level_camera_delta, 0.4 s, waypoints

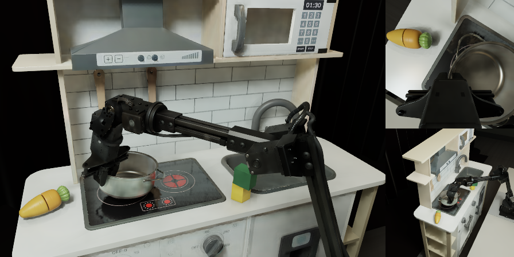R -159 325 521, -27 94 20, 62 1 79, 7. Camera 451, 1 39 92, 100 -3 0

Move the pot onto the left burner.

R492517507500501498493
